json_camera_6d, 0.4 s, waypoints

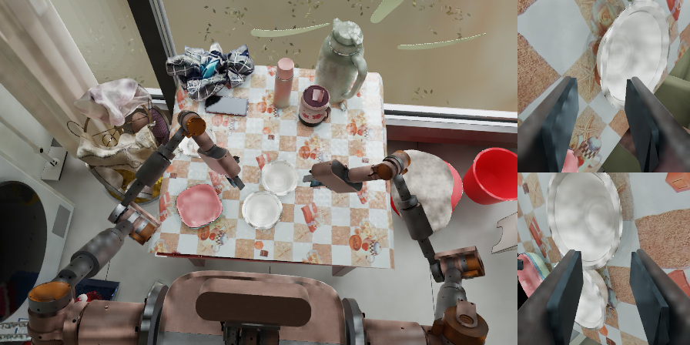R 168 29 1269, -59 11 80, 74 47 49, 28. L -70 39 1282, 47 67 58, 62 22 -76, 28. Camera 1299, 1 -38 -92
{"right": {"position": [0.168, 0.029, 1.269], "rotation": [0.317, -0.877, 0.361, 0.739, 0.467, 0.486], "gripper": 0.028}, "left": {"position": [-0.070, 0.039, 1.282], "rotation": [0.628, -0.714, 0.309, 0.618, 0.216, -0.756], "gripper": 0.028}}

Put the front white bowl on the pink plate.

{"right": {"position": [0.181, 0.024, 1.286], "rotation": [0.321, -0.873, 0.367, 0.722, 0.476, 0.502], "gripper": 0.028}, "left": {"position": [-0.070, 0.038, 1.281], "rotation": [0.632, -0.711, 0.308, 0.614, 0.218, -0.759], "gripper": 0.028}}
